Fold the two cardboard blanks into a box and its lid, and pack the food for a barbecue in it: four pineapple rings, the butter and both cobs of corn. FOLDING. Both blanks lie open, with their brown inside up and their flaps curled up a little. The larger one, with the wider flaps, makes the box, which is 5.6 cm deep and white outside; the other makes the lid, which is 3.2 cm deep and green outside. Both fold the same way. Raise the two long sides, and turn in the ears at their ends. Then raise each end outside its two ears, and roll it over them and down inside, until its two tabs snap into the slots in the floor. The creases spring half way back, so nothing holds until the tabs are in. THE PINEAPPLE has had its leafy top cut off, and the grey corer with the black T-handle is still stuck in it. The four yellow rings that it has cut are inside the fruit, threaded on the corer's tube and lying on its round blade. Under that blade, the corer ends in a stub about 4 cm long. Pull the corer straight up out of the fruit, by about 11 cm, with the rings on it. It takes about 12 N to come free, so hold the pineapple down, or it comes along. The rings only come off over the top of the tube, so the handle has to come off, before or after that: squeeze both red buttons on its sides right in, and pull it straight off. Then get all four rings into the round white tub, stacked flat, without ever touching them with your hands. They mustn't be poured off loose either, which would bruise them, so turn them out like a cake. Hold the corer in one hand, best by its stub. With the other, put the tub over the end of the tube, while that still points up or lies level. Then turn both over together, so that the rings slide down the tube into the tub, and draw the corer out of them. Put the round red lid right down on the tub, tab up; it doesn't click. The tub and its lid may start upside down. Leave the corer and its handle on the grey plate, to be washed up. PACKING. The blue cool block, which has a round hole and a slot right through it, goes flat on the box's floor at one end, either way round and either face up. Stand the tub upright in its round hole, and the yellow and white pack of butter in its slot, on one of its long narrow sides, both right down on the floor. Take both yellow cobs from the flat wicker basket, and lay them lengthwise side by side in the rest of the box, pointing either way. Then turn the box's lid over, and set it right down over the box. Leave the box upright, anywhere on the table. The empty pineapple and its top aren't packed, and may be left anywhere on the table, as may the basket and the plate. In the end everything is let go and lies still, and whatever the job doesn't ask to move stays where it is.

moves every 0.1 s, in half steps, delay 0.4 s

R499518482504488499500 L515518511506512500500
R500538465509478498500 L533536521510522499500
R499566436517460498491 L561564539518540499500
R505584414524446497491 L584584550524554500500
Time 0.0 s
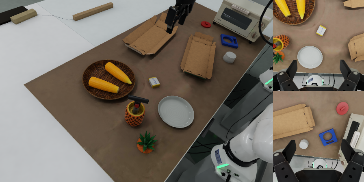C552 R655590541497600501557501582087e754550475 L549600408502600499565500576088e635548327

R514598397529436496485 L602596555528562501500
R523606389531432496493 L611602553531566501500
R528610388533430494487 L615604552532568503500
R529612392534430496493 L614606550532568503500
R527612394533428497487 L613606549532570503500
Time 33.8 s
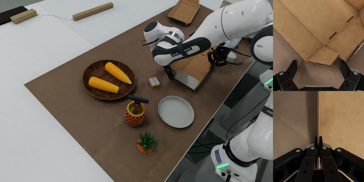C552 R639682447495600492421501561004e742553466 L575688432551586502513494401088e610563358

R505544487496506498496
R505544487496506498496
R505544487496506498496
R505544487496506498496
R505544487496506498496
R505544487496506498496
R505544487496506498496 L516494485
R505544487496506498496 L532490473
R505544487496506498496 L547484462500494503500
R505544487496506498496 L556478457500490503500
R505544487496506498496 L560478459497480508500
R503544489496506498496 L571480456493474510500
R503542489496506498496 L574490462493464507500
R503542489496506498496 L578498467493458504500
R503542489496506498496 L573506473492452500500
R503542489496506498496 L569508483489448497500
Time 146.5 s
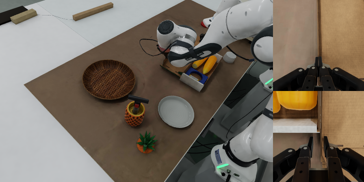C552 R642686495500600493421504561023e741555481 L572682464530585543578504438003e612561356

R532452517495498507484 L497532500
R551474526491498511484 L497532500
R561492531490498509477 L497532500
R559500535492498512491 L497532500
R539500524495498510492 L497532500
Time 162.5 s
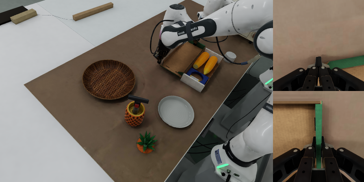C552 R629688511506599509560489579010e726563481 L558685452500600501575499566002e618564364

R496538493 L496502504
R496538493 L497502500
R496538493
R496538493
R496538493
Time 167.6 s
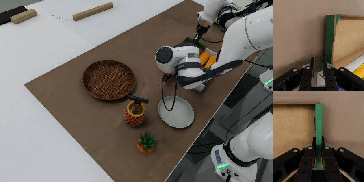C552 R629688511506599509560489579010e726563481 L576683430539579548547438563020e621553343

R498538491 L503508562
R498538491 L502512555501496501500
R498538491 L497514544491494508500
R498538491 L490516536482494516500
R498538491 L487518528472494523500
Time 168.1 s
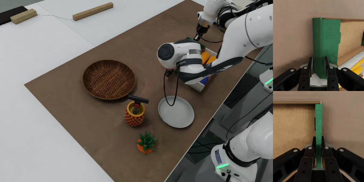C552 R629688511506599509560489579010e726563481 L580680439541575551546434560027e621554345

R498538491 L486518523469494526500
R498538491 L484516521468494530500
R498538491 L482518516466494531500
R498538491 L481518515466494531496
R498538491 L482520513466494531500
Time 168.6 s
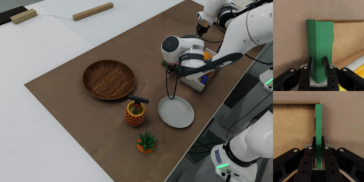C552 R629688511506599509560489579010e726563481 L582682443537581544550442564027e623554347

R498538491 L481522512465494532494
R498538491 L480526510463494534500
R498538491 L478532509460494534500
R498538491 L480538510460494534500
R498538491 L478534512472494523500
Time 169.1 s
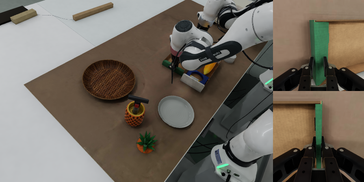C552 R629688511506599509560489579010e726563481 L582683443521595524559468574024e626554349

R498538491 L480528513482496513500
R498538491 L478522512491496505500
R498538491 L478514509496496504500
R498538491 L480510510
R498538491 L483508511
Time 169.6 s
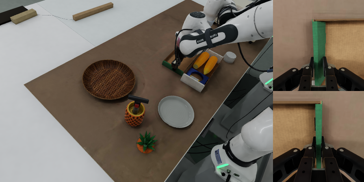C552 R629688511506599509560489579010e726563481 L582685443503600503562496579022e628555352

R498538491 L485508511
R498538491 L490508509
R498538491 L494504505
R499538493 L497502503
R500538492
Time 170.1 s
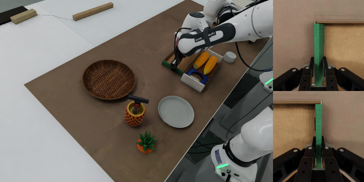C552 R629688511506599509560489579010e726563481 L580687443500600500561500580022e628556355

R500538492
R500538492 L501496499
R500538492 L501496499
R500538492 L500496497494500503479
R500538492 L500494497490500507479
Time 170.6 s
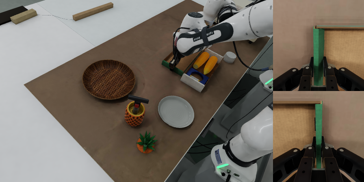C552 R629688511506599509560489579010e726563481 L579688444500600500560500580022e627558357

R500538492 L499492496487500509479
R500538492 L503492500485500511491
R502538493 L503492500490500507491
R502538493 L504494502493500504490
R502538493 L504498502
R500538492 L504498502
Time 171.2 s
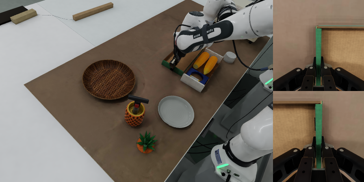C552 R629688511506599509560489579010e726563481 L579688444497600496560505580010e627558358

R500538492 L504500502
R500538492 L504500502
R500538492 L504500502
R500538492 L504500502
R500538492 L504502502
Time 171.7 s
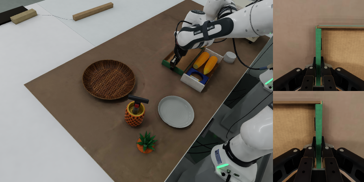C552 R629688511506599509560489579011e726563481 L578687443494600492560510579010e628558358

R500538492 L504502502
R500538492 L504502502
R500538492 L504502502
R502522496 L503500500
R500508500500500500490 L500498500
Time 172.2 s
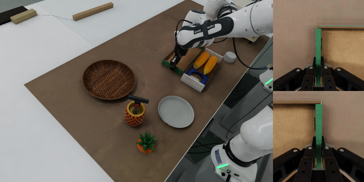C552 R629688511506599509560489579011e726563481 L578687443494599491560511579010e628558359

R500508500500500500519 L500498500500500500520
R500508500500500500519 L501500499500500500520
R499508499500500500519 L500498497500500500520
R500508494500500500511 L497498500500500500510
R498488489 L492470500
R498470489 L490444498
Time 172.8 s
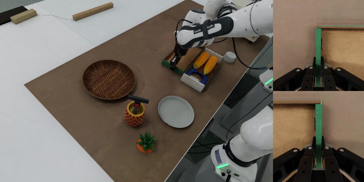C552 R629688511506599509560489579011e726563481 L578687444494599491560511579010e628558359

R498444489 L493402498
R499422487 L496368496
R502418485 L498350491
R504424480 L498348486
R505448476494498503500 L489374470507498502500
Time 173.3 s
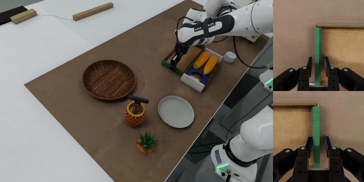C552 R629687513507599510560488579030e726563481 L579686444494599489559512580030e628558359

R507470475493498501500 L481402455508496503500
R507484475493496501500 L465436429508494506500
R505490473492496500500 L455460406510492507500
R504492475492496500500 L440474373512488510507
R504492475493496501500 L433478350516486512507
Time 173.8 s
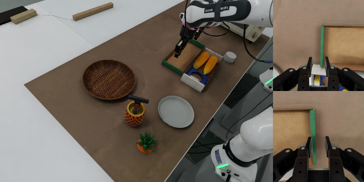C552 R628676514507599512561486578030e729560479 L578659444493599490559512580030e631553347

R504490480493496501500 L426476337521484516510
R505490487 L428474330525484518500
R506494495 L432474329525484518507
R507498499 L437474330526484520500
R507502502 L436476333526484520507
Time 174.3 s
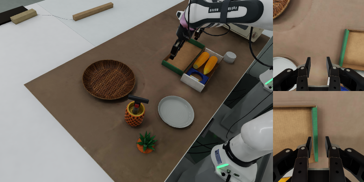C552 R628676512507599510561488579030e730560479 L564651426487599491551514585037e632549333

R504504502 L436476336526486520500
L436478342526486520507
L436478344525488521500
L438478353522490521507
L440478360522490521500
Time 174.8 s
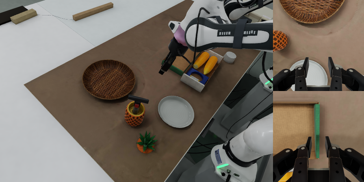C552 R629674511507599509560489579030e731559479 L546646394476597498537511592046e639549310

L450482386519494518505
L459486408518496516500
L477502445512502513500
L491518473509504510500
L502520496507506507500
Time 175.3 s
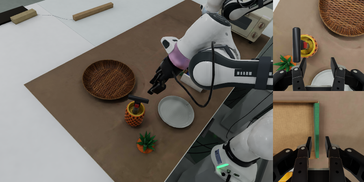C552 R629675511507599509560489579030e731559479 L530641364465594503523505597054e648552296

L507514505505508506500
L505506506504508507500
L503502506503508506500
L503502506503506506500
L504502504504506504500
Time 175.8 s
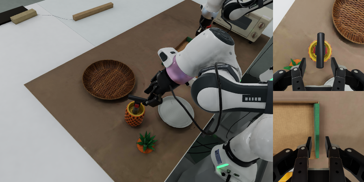C552 R629674511507599509560489580030e731559479 L525642353461592506519501598056e652553293

L504502502504506504500
L504500502
L506498500
L504496502
L504496502
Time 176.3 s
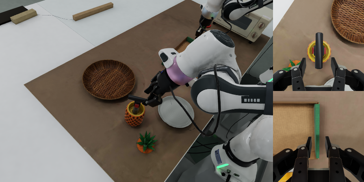C552 R628674511506599509560489580030e731559479 L525642354460591508520501598056e652553293

hold
hold
hold
hold
hold
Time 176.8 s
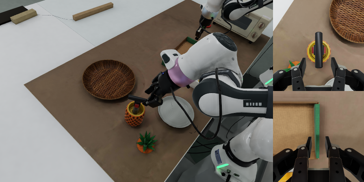C552 R628674511506599509560489580030e731559479 L526642354459591509522500598056e653554292

L499514501
L499528501
L499538501
L496546501
L494536500
L492522500
L490508498
L490498498
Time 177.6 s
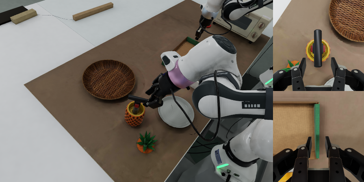C552 R628674511506599509560489580030e731559479 L526644354459591510522500597056e653554292

L490498498499496501460
L490498498499496501460
L490498498499496501460
L490498498499496501461
L490498498499496501477
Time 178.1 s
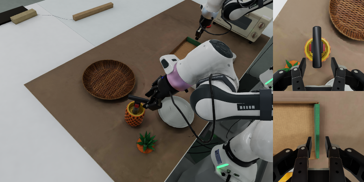C552 R628674511506599509560489580030e731559479 L527648354460591510523500597055e652553294

L490498498499496501481
L492498500499498501482
L492498500499498501482
L494498500
L496498501
